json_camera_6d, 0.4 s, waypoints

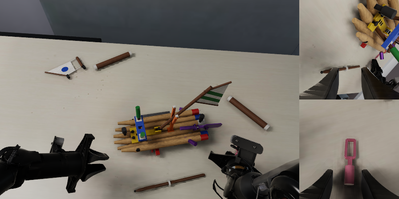R 271 182 733, 31 -13 94, 89 38 -24, 34. L -133 172 644, 72 14 68, 36 -91 -20, 26. Camera 734, 0 -55 -83
{"right": {"position": [0.271, 0.182, 0.733], "rotation": [0.323, -0.916, -0.239, 0.893, 0.379, -0.243], "gripper": 0.034}, "left": {"position": [-0.133, 0.172, 0.644], "rotation": [-0.592, -0.392, 0.704, 0.362, -0.910, -0.202], "gripper": 0.026}}

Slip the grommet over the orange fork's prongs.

{"right": {"position": [0.275, 0.184, 0.741], "rotation": [0.332, -0.911, -0.245, 0.889, 0.389, -0.241], "gripper": 0.034}, "left": {"position": [-0.133, 0.172, 0.643], "rotation": [-0.592, -0.392, 0.704, 0.362, -0.910, -0.202], "gripper": 0.027}}
